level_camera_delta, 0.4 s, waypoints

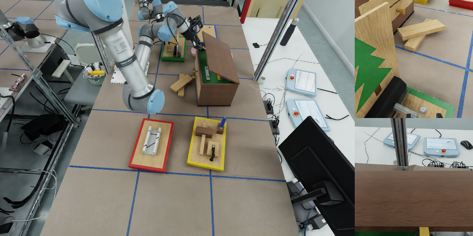R 162 682 1004, 64 77 1, 2 0 -100, 14. L -77 881 1368, 25 71 -66, -93 0 -36, 36. Camera 1006, 1 82 57, 100 -1 0

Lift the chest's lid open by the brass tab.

R516472500500500500486 L500500500500500500501
